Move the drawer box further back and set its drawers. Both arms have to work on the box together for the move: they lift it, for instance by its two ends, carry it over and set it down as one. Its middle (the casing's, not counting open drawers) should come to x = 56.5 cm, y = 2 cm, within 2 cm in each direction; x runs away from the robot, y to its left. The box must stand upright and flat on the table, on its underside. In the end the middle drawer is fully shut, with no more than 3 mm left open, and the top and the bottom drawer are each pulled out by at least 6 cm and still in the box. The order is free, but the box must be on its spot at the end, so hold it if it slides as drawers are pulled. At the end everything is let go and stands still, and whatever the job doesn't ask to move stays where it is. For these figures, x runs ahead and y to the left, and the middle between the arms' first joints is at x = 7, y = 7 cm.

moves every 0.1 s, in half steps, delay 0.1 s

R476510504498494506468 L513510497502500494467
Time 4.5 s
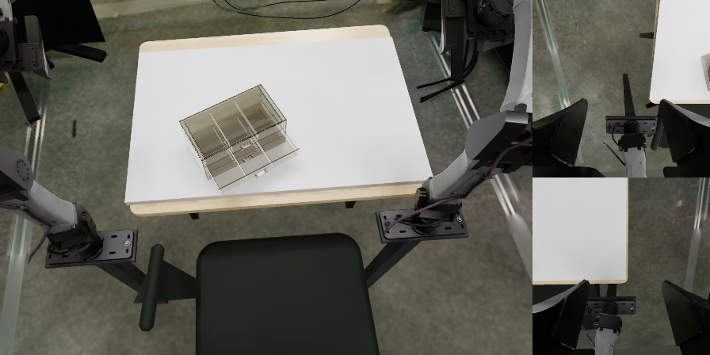C563 R600653405498587550600498508087 L377654389497588548600499509087

R451522505497486512468 L529518493505500491467
R412538509494476521481 L551530489509500484481
R384544514496470530500 L572528487517502478500
R367544516499466535500 L586526488522502473500
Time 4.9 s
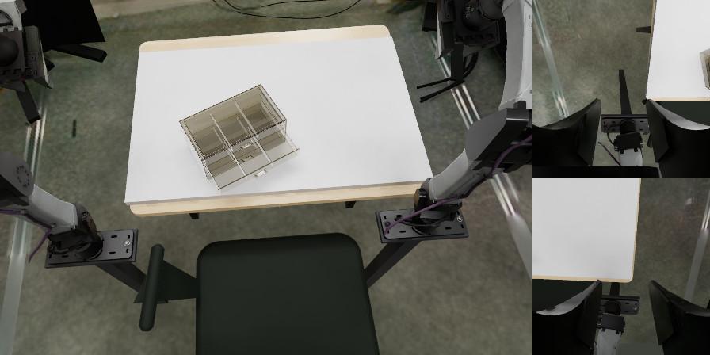C563 R593659405491589545599502515056 L380661387501589545599495509055

R360540518500466539500 L591528492525502469500
R358536519501466542500 L594532497526500466500
R355534521501466542500 L596534499527500464500
R355540521499466543500 L595530501527498464500
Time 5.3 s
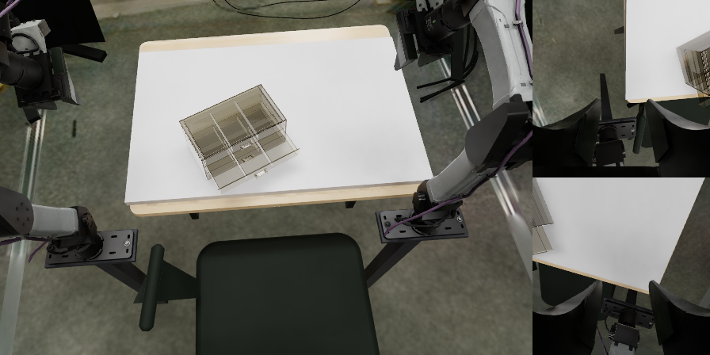C563 R571669407467587537592520534056 L395671382514585550598479507055

R353544522497464543500 L596528504527498464500
R353546522494464544500 L596526504527498462500
R351542521494464544500 L596526504525498461500
R352540520496464545500 L594524505525498461500
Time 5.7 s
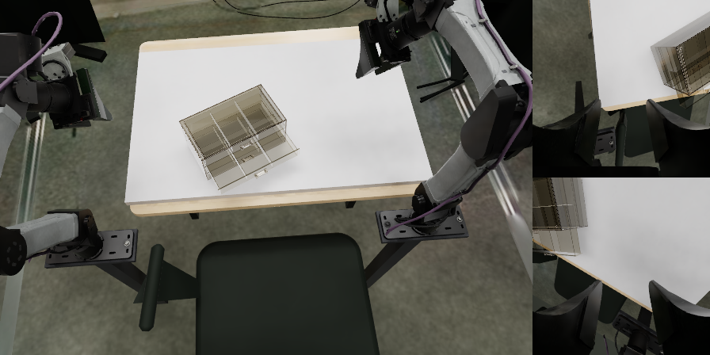C563 R553677409450582526581535547056 L408679380526579555594466504055

R352538518496462546500 L596522505525496461500
R353538516494462546500 L594522505526496459500
R351536515494460546500 L593520507528494460500
R354536512494460546500 L584514513527492462500
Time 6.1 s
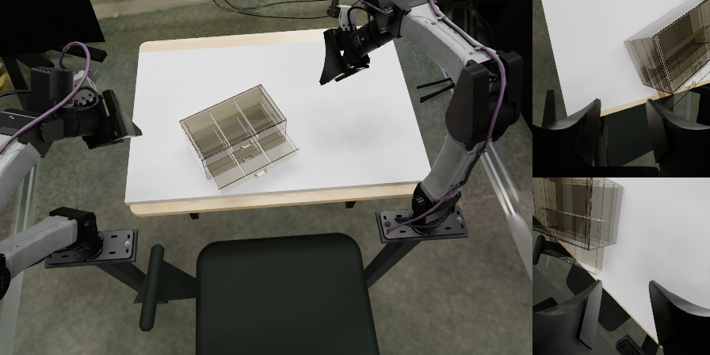C563 R533687412433573512565550558056 L423689376540571558587451500055

R356530510494460546500 L581508516527490464500
R373512511497466543500 L565498522525488468500
R389496513500470539500 L554490523524488471500
R425476509502480532500 L531474529521488477500
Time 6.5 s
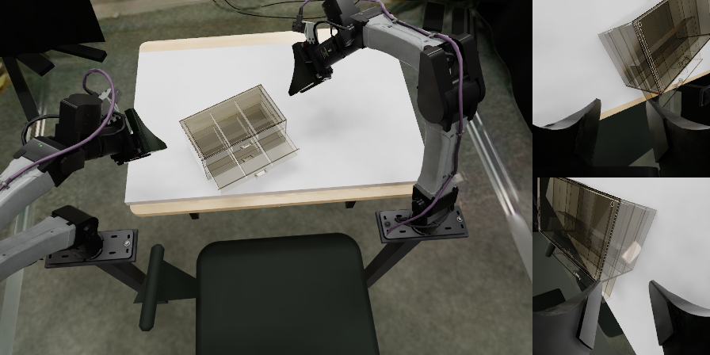C563 R514699413422563496546562563056 L435698373549562561580440496055

R453468504502486523500 L517466528519490482500
R475468499502492517500 L508464525516492488500
R480472499500492515500 L503472518513494491500
R482476497499494512500 L503478513512494495500
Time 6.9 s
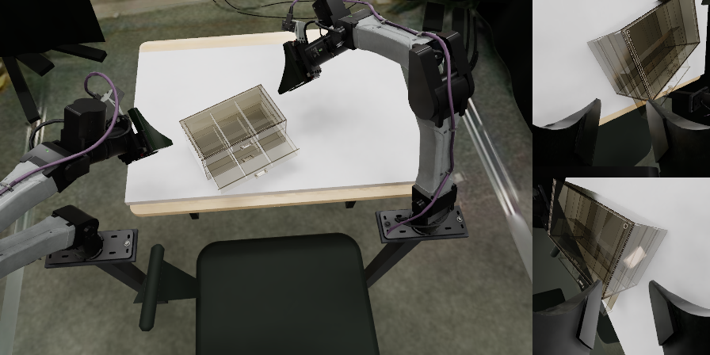C563 R509698415418557493539564566056 L437697375551557565576436496055

R485478496499494510500 L501480513510496494500
R486482496500494508500 L502484509509496496500
R490490497498496506500 L501492504505498497500
R495498496 L499496502
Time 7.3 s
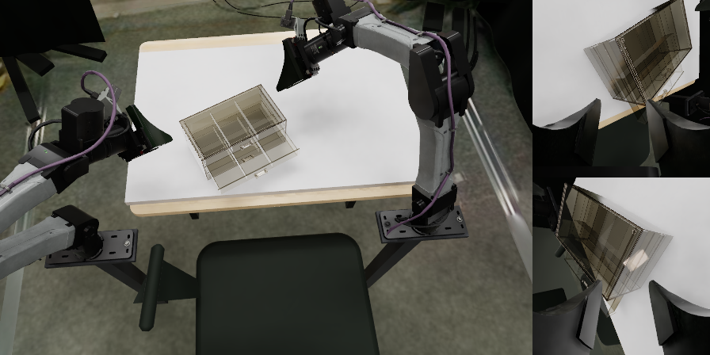C563 R507695415416553491534566567056 L437694376551552568575434495055

R499504498
hold
hold
hold
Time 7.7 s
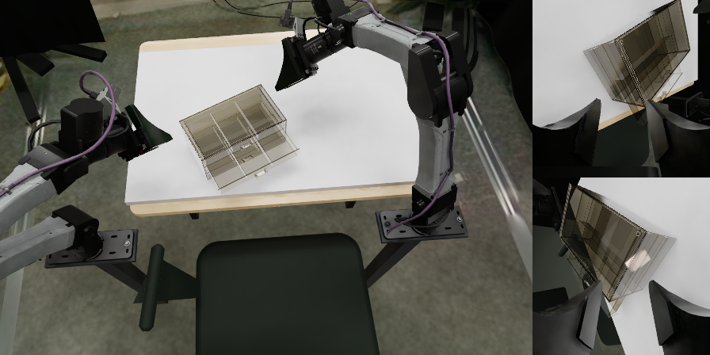C563 R506695414415552490533567567056 L437694376551552569575434495055

hold
R497514487491500495500 L520516501495502496500
R496524476483498493500 L541530503492502492500
R494534467474498491500 L557542505487504488500
R496536462470498490500 L556546509485500486500
R500532463470498490500 L550532514490498485500
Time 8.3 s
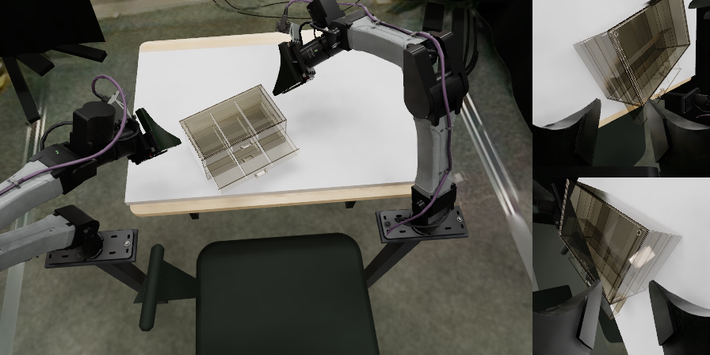C563 R505698412416553486534570563056 L443699376554554564573431496055

R501522465474498491500 L544520514494498484500
R498516470475498491500 L538504519497498482500
R495510474479498492500 L532506519496498484500
R494508478481498495500 L527508514493500488500
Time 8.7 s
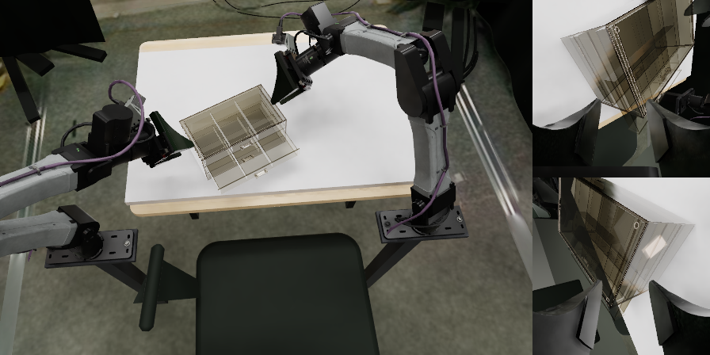C563 R503703408419554479536575555056 L450704378557554562568427501055

R498506479483500495500 L525508509493504488500
R499506481483500495500 L523508506494504490500
R498506483483500495500 L524508502494506490500
R497506482483498495500 L522510502492506490500
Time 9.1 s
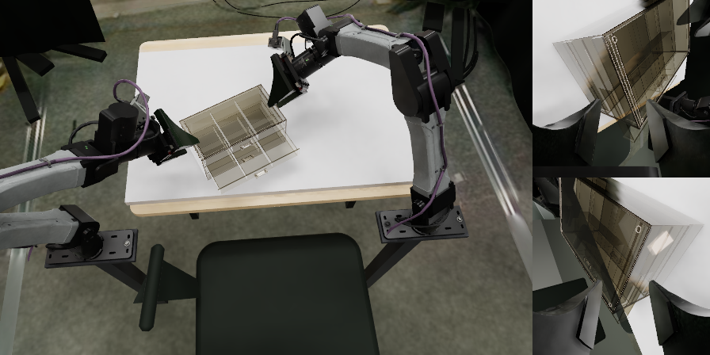C563 R502704407419554476536577552056 L452705380558553562565424503055

R498506483485498496500 L521510499492506490500
R502502484489500495500 L516508496494506492500
R506498487491500495500 L510506494495506495500
R508498488491500495500 L507506496495506496500
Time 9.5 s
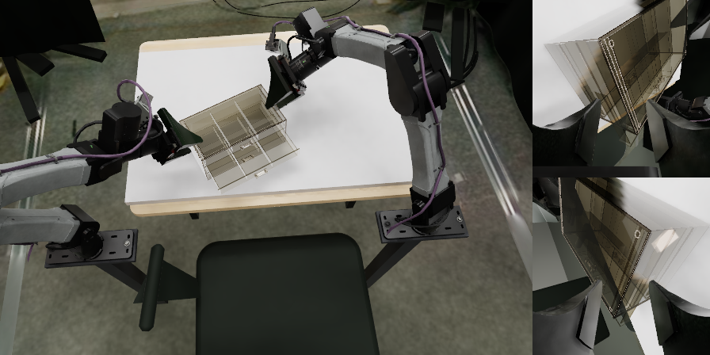C563 R500705406419553474536579550056 L454705381561551561562422503055

R507498489493500496500 L506508493494506498500
R507498489493500496500 L506510493494506498500
R506498491495500496500 L504506495
R504498493 L503504497
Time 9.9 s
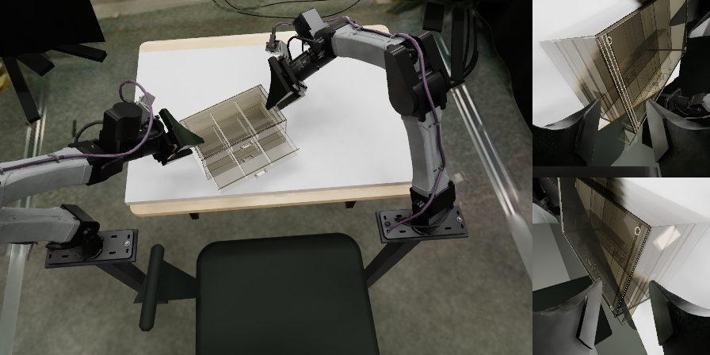C563 R501705405420554473537580548056 L455706380562551559562422503055

R503498497
hold
R500496500
hold
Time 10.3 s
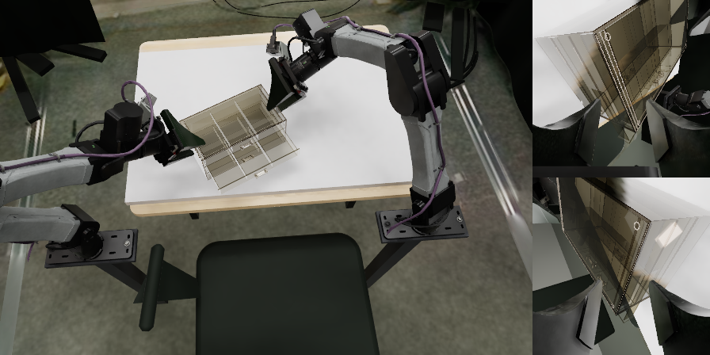C563 R501705404421554472538580547056 L456706379563552558562421503055

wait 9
R496494499 L505494505
R493492496 L512488509502498501500
R485486488500498506500 L522468517508500494500
R477480479499494510500 L532444525516500488500
R481470470505504512500 L524434540520510489500
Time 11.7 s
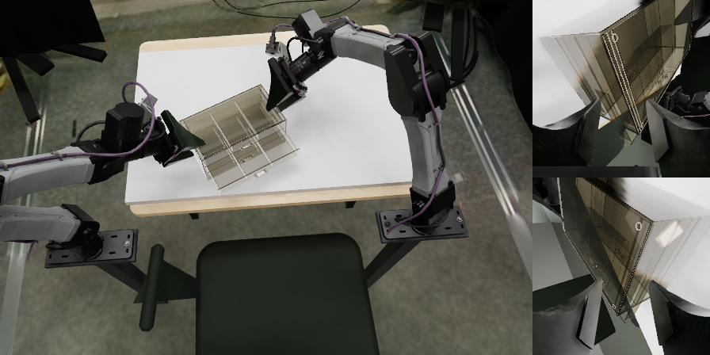C563 R501705404421554472538580546056 L456707380563553557562422504055

R486458461509514513500 L515436550520520489500
R490458454511524513500 L507446550517532492500
R487460455506530514500 L505456543516542496500
R479462463508534517500 L508460533516550496500
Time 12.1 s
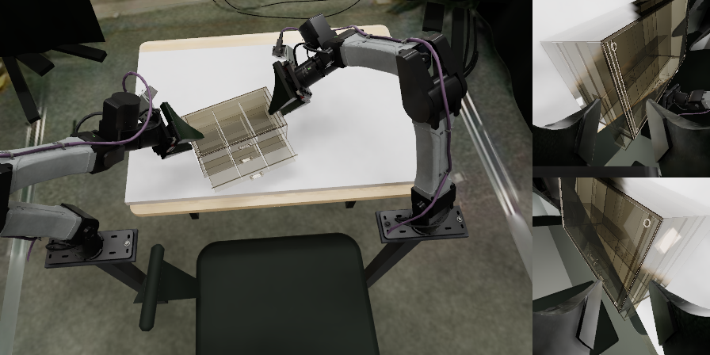C563 R503704400418555481542579544056 L454707385567552553561421501055

R476464475508538517500 L512462526514556495500
R474464481508538517500 L513464520514554494500
R473464484510536517500 L515468514512552493500
R477470494508526515500 L514474504510540494500
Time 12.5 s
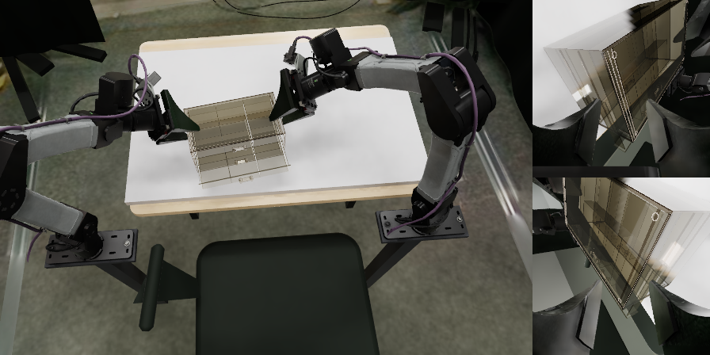C563 R504702394416554499550579535056 L452706391576552538560421488055

R481476503509518511500 L513478499507526498500
R494496509503510505500 L501488490504516499500
R505512512498506499500 L494498484502512501500
R506514510 L494498484498510499500
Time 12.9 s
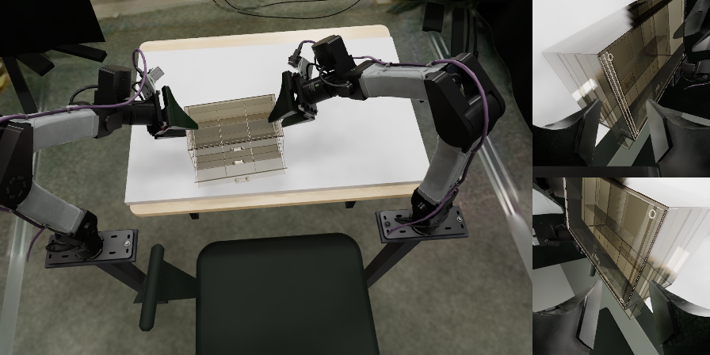C563 R504702393416554502552580530056 L452705391579551534559421481055

R518504509505506497500 L482492481501508502500
R529496508509506496500 L473484478503508505500
R540486505514508495500 L467472476508508508500
R548476507521510493500 L466462474511508511500
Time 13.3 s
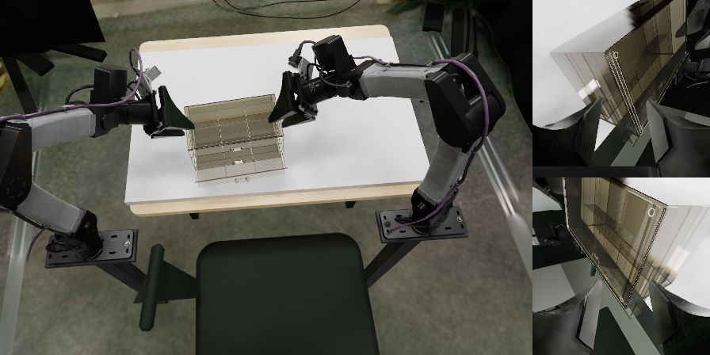C563 R504702393416554502552580530056 L449705392578552535560423480055

R543478508522510494500 L476462475510508509500
R537490510521510491500 L481468478508506508500
R530508512515508490500 L490476485505506505500
R527520514511508491500 L495480488503506505500
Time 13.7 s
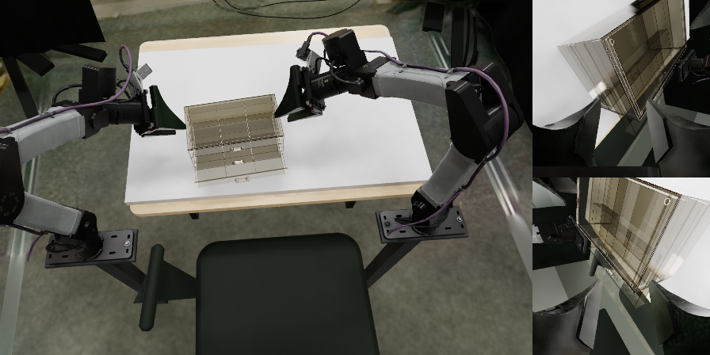C563 R508695392416553507552578535056 L445702389577552537562426475055

R523520515509508490500 L498482491
R521518514508508492500 L498480493
R519516514510508492500 L499478496
R519514515510508494500 L499476498
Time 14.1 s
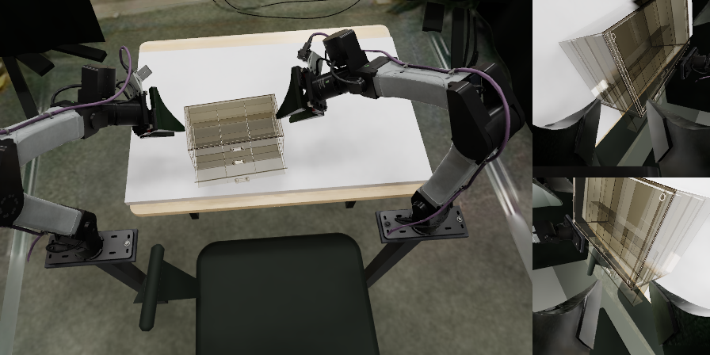C563 R509696392417555507554577535056 L444702389577554536563427474055

R515510514509508496500 L501478498
R509504513509504498500 L499488496
R502498509506502500500 L500498494
R498496506 L501502496
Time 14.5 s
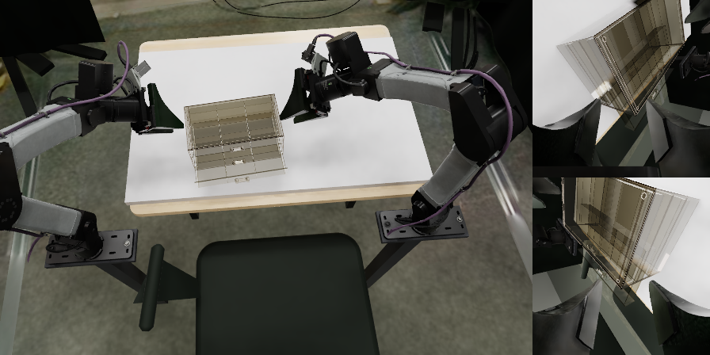C563 R511698393419557511557574535056 L444699389577553536563428472055

R497496503
R497494503
R498496501
R498496501
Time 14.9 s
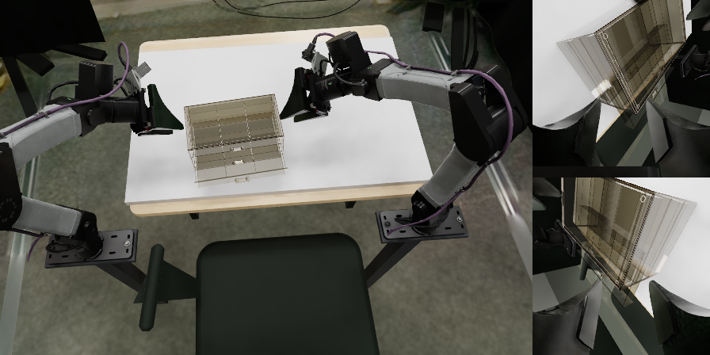C563 R511698393419557512557574536056 L444699388577554536563428473055

hold
hold
hold
R490508506492494506500 L513508497493494496500
R483514510487488509500 L522516494489492495500
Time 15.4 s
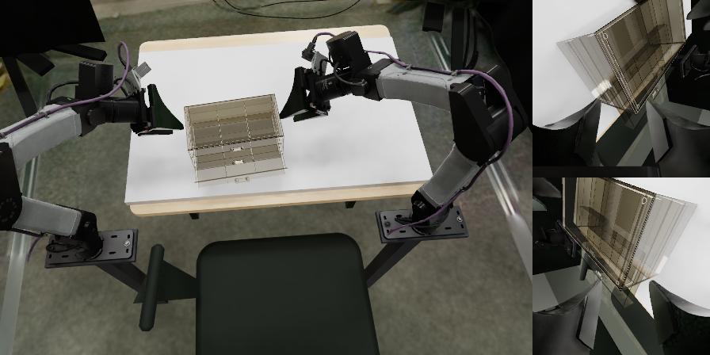C563 R511698394418556513557574536056 L444699388577554536563427473055

R479516509487486511500 L522518496487490494500
R472520505483486510500 L521526498487492494500
R469510500485486510500 L516534500486492496500
R468502502487488511500 L515538500485492496500
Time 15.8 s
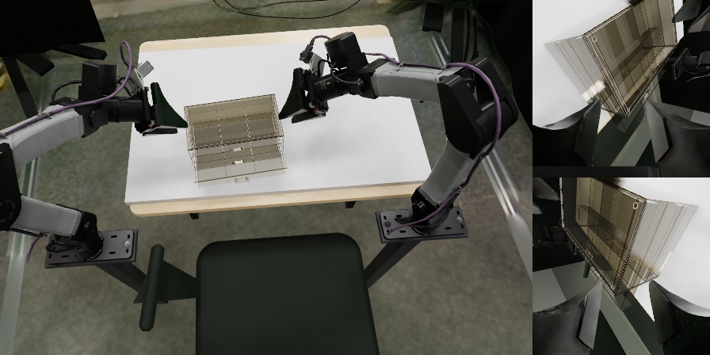C563 R509701395416555506553578534056 L448698388578551535560424477055

R468502502485490510500 L515540498484494498500
R469506498483492510500 L515538498486496498500
R469508498481492507500 L516536496486496498500
R472508496481492507500 L515534498486496496500
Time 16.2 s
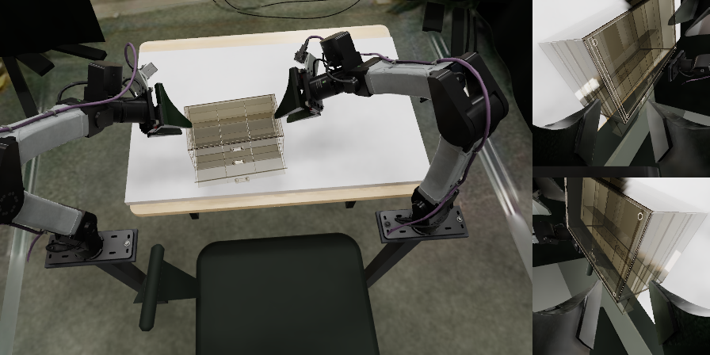C563 R507702396415552503550580533056 L450700389579551534559422481055

R476504498484494506500 L509530496490496497500
R481502495486494505500 L505528495492498500500
R483500495489496503500 L504528493494498500500
R485500496489496503500 L505528491494500500500
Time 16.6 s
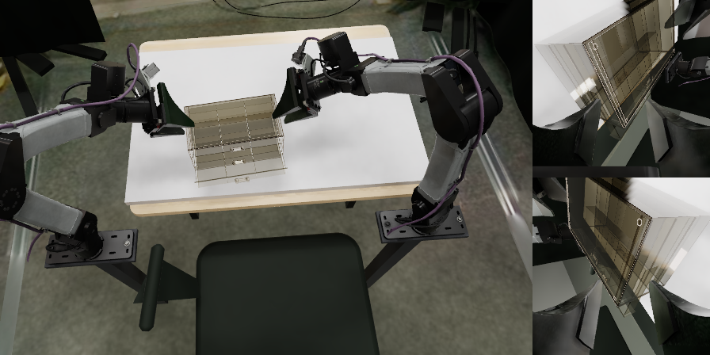C563 R506702396414551501548582532056 L451700390579551534558421483055

R486502496489496503500 L503528490491500502500
R486504496489496503500 L503530490491500502500
R489504495491496502500 L503526490493500502500
R493502494494498500500 L502516492
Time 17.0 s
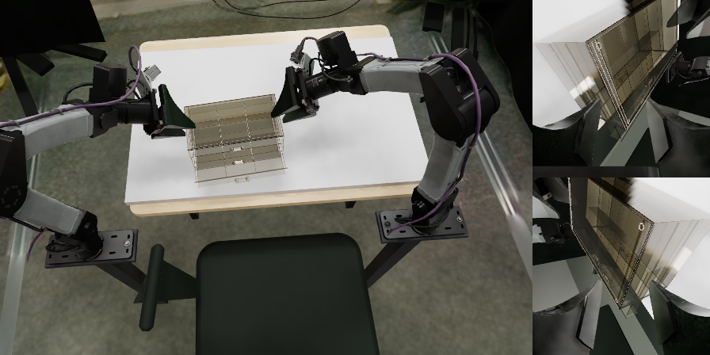C563 R505703397413550498547583529056 L451703388579552532559420485055

R495500495 L500506500
R497498495
R497502495
R499502498
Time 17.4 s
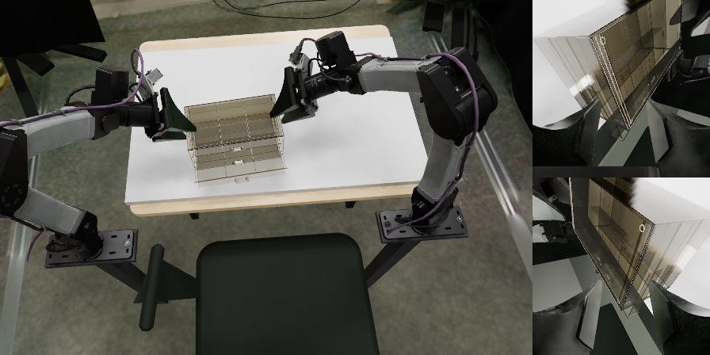C563 R504702396413549497547584528056 L452704388579552532558420485055

hold
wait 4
R497500497 L504498501
R491500494 L510498503
R483494487501496502500 L517488505503500497500
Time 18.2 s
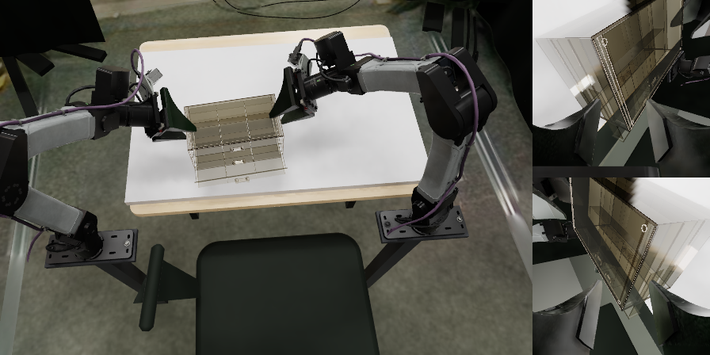C563 R504702396413549497547584529056 L451704388579552532559421485055

R477488485503494505500 L525478507506504493500
R466474480505490512500 L533460509512508487500
R457460476508486517500 L541446509517512482500
R454448477511484522500 L544434512522514479500
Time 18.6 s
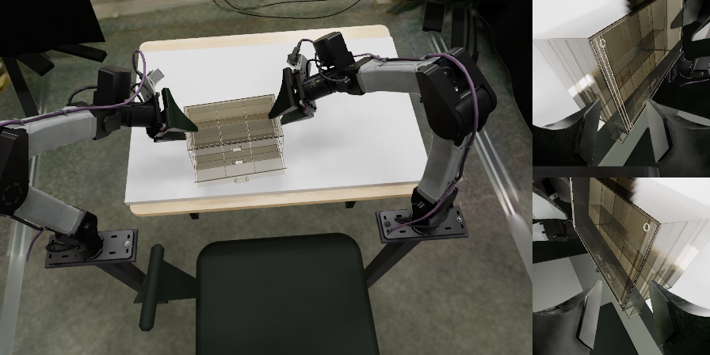C563 R503702395413549496547584529056 L452704388579553532559420486055

R452436479512482526500 L548422515525514476500
R458428478510484524500 L547410519525516476500
R464420480508484523500 L548398523526516474500
R471406492508484523500 L548386530524518473500
R478394504510486524500 L548374536522520471500
R482394514510486525500 L550366545523522469500
R482400514512484526500 L548368544525522468500
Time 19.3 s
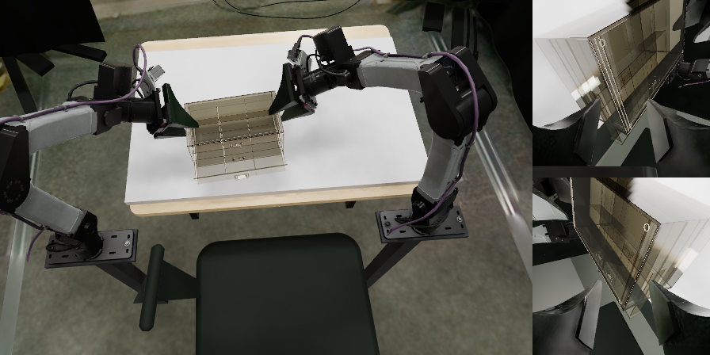C563 R504699397414551497548584526057 L453702391578553532559421487056

R482412503510482525500 L546376535524524467500
R483422495508480525500 L548386523521526468500
R482432491506478522500 L547394517519526470500
R480436488506478522500 L548396513521526470500
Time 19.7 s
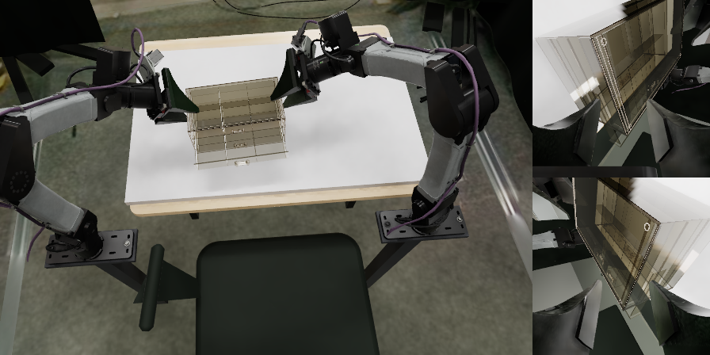C563 R505693403413550499548584526057 L454697398579551534557419486056

R480436488508480523500 L546396513521526470500
R480436488508480525500 L546396513522526471500
R480436490508480525500 L546396513522526471500
R478436490508480525500 L545396510522526471500
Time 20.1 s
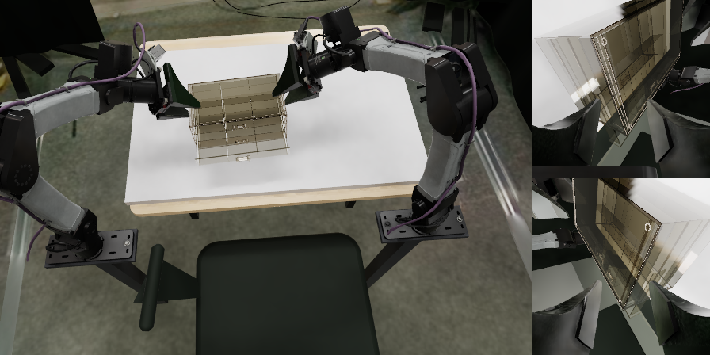C563 R506692405414550499548584526057 L454696400580550533557419486056

R478440483508480525500 L542400505522526473500
R475442479508480523500 L542404499522526473500
R475444477508478523500 L540406497522526473500
R475444479508480523500 L540408497522524473500
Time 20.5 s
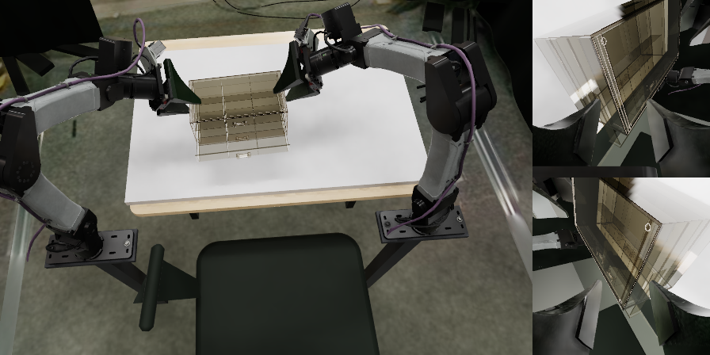C563 R506692406413550499548584526057 L455695402581549533556418485056

R473444478508480523500 L540408497521524475500
R473444478508480523500 L540408497521524475500
R473444478508480523500 L540408497521524475500
R473444478508480523500 L540408497521524475500
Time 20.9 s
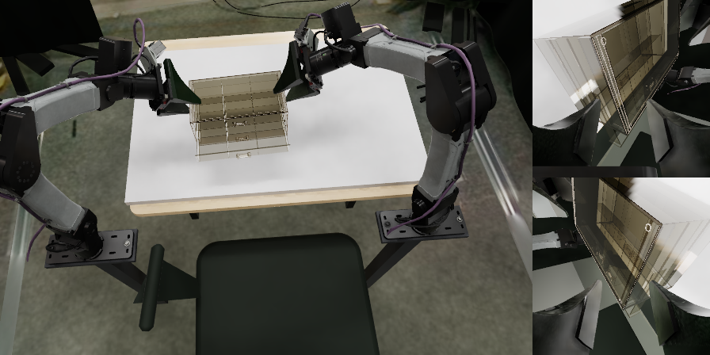C563 R506692406414550499548584526057 L455695402581549532556418485056

R477444492508480523500 L547408511521526475500
R482444503508482523500 L551408524521526475500
R488446520508482525500 L557408542522528473500
R493444527508482525500 L561408550522528473500
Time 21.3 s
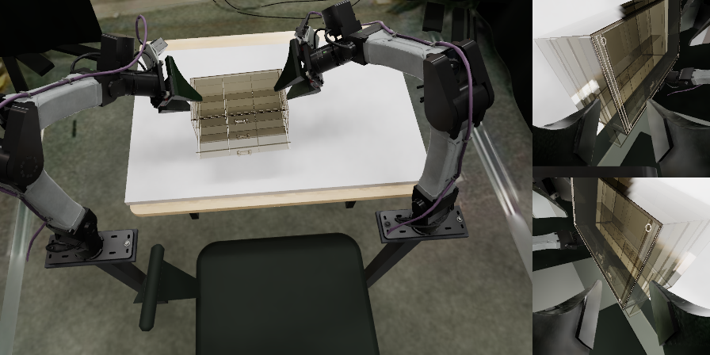C563 R507692409414551499549584525057 L456695405581550532556419485056

R495444534508482525500 L565408557522530473500
R496444536508482525500 L569408558521530475500
R496446538506482524500 L572408561521532475500
R496446538506482524500 L572410561519532474500
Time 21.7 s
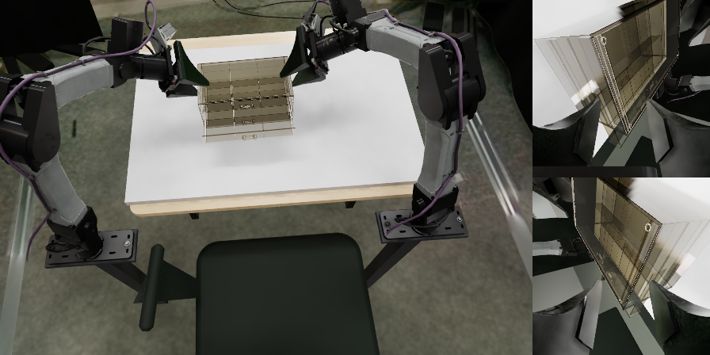C563 R511692420413550502549584524057 L459694417581549531556419483056

R496450538504482524500 L575412560518532474500
R494450536502480523500 L576414556516534473500
R493452533502480523500 L577416550515534475500
R490454528502480523500 L577418544513534475500
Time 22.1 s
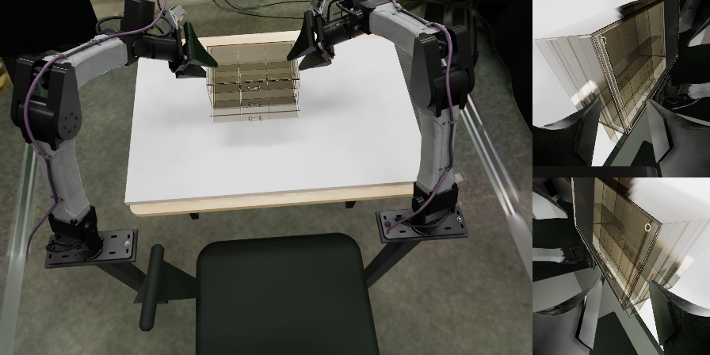C563 R516692435413550506549584524057 L464694434582548530555419480056

R489456518500480523500 L576420531513534475500
R486456513500480523500 L576422525511534474500
R480458505498480524500 L573426514511534476500
R478460498498480524500 L571428505511532476500
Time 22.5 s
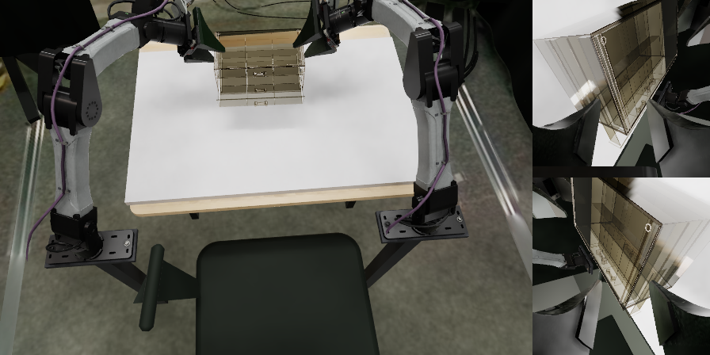C563 R520693445414550508550583523057 L468695446583547528554419478056

R472468488499478525500 L567436491509532475500
R469472483501478525500 L564442484509530475500
R467480478502478523500 L564446480511530474500
R463486477504478524500 L562448478515530475500
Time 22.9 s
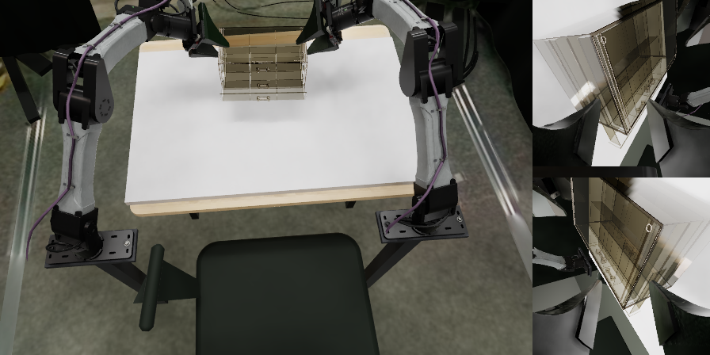C563 R522696449413549507550584522057 L470698450584548527554419478056

R464486473504478524500 L561450475515530475500
R464486472504480524500 L561450473518528474500
R466490472504482522500 L557456474515526475500
R468496473503484519500 L555464474512524478500
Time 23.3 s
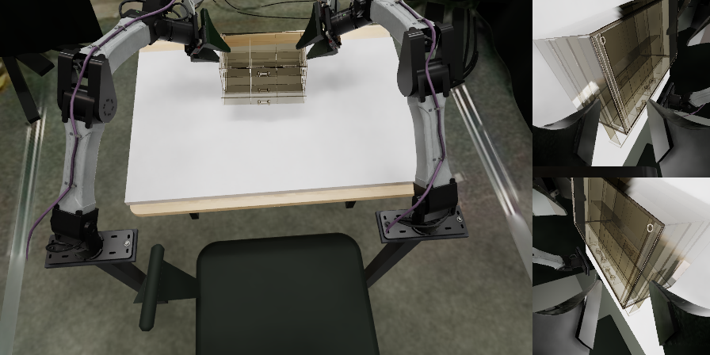C563 R522701449413550506550584522057 L470703450584548525554418479056

R469496471501484519500 L552470471510524480500
R468490475502484517500 L552468471508524479500
R473494476500486515500 L549472474507522481500
R475498479501488513500 L545478473504520485500
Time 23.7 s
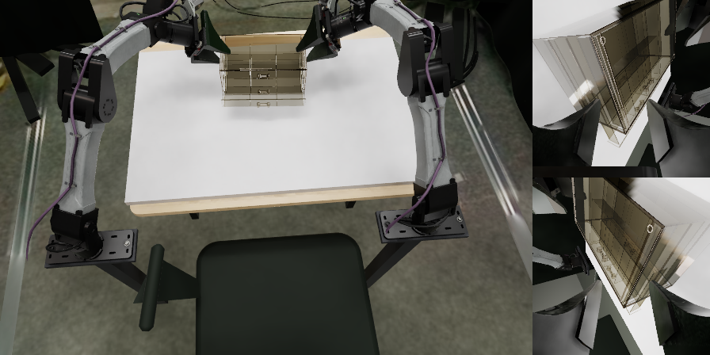C563 R522702449413549505549585522057 L470703450584548525553418478056

R479504480499488510500 L542482474504518485500
R481508480499490510500 L540488476502518486500
R484512481498490508500 L535492477501516488500
R486516484498492506500 L533498478501514490500
R486516484498492506500 L533500478499514489500
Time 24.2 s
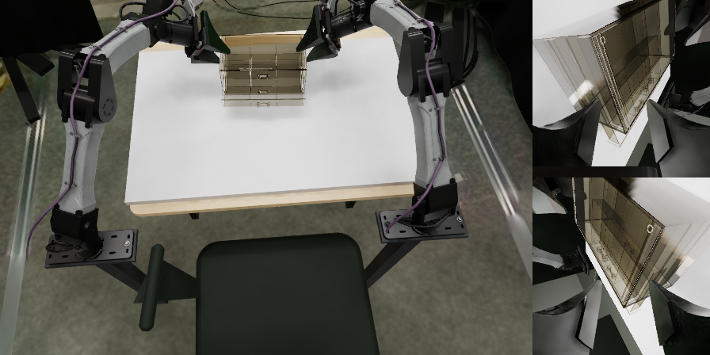C563 R522702449413549505548585522057 L470703450584547525553418478056

R486516484496492505500 L533498478498514491500
R486516484496492505500 L533498478498514491500
R486516484498492506500 L533498478498514491500
R486516484498492506500 L533498478498514491500
R486516484496492505500 L533498478498514491500
R486516484496492505500 L533498478498514491500
R486516484498492506500 L533498478498514491500
R486516484498492506500 L533498478498514491500
R503506497499496502500 L521498483497510495500
R518496509502502499500 L508496488497506497500
R538490496505502497500 L502494486496506499500
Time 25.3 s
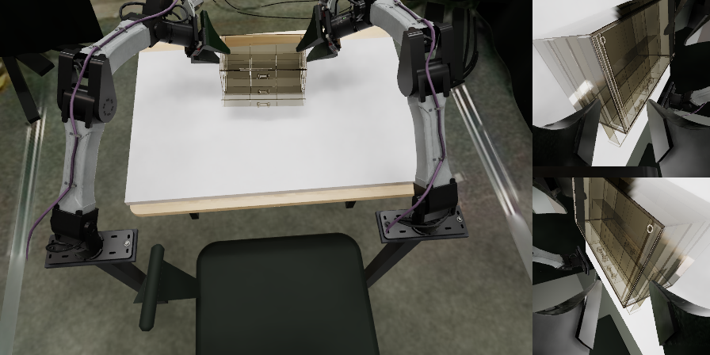C563 R522702449413549505548585522057 L470703450585547525552418478056

R557484480507504498500 L497490487496506499500
R548490453516512488500 L495494486494506500500
R534484435528520481500 L493494488493504504500
R509470438545524473500 L494496490494506509500
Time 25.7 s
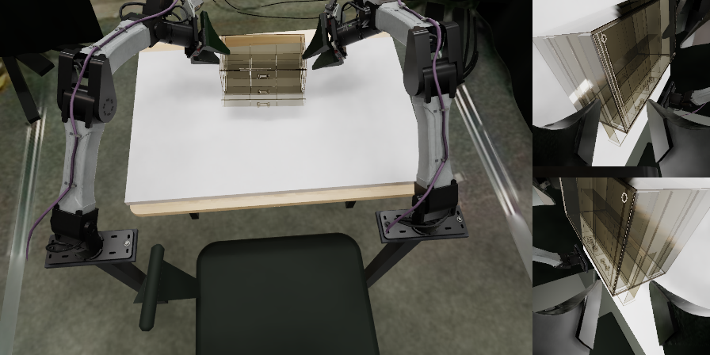C563 R528706440416553507554583517057 L470704449584548523553418479056

R490464454555528472500 L495498495494504513500
R481478462556532470500 L495508496493504517500
R487496463550538468500 L494522492488502520500
R496502468548542468500 L494530490485502523500
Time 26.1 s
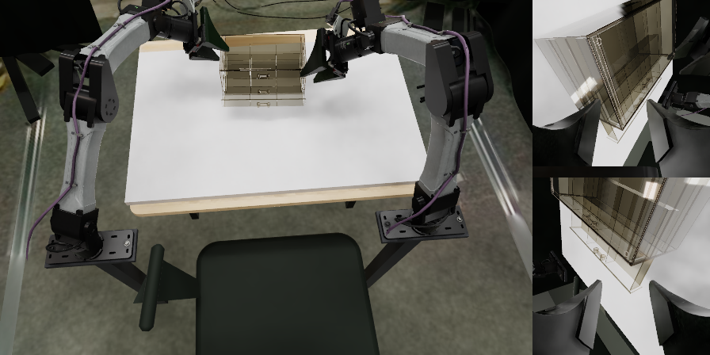C563 R525703428424561523565571529057 L469702451582552524556420478056

R500498471550544468500 L497532487485502525500
R500492477552546469500 L500530484485502523500
R499490481552546471500 L499530479485504523500
R498492485554548471500 L498532479484504521500
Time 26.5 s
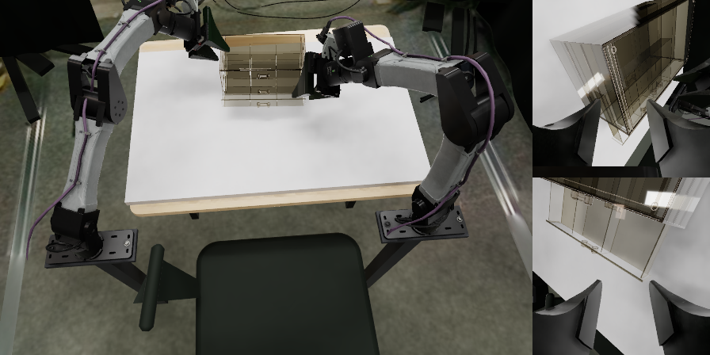C563 R519707414440566544580550533057 L469705453576561523564426481056

R499494489553550473500 L495532480486504519500
R498496493553552473500 L495538474486504515500
R496492499554552475500 L495538472487504511500
R492490506556554476500 L495540472487504511500
